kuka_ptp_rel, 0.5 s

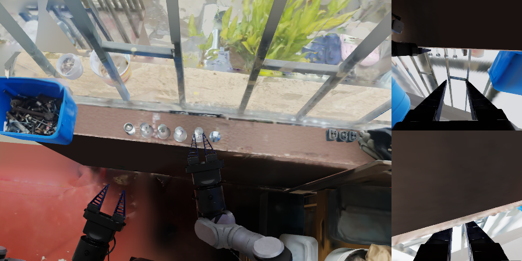R joints -51 -22 99 -62 76 77 -123, 491 -7 20, 91 37 18, -38 93 0, 26. L joints -7 55 -86 -110 -101 89 145, 273 197 39, 99 -13 10, 13 99 0, 49. Camera 240 -55 1071, 25 6 -97, 22 -97 0

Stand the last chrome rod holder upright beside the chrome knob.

R: PTP_REL {A1 3.02, A2 -5.26, A3 1.82, A4 -10.52, A5 1.78, A6 4.64, A7 -5.00}
R: GRIP(27.1)
L: GRIP(48.8)
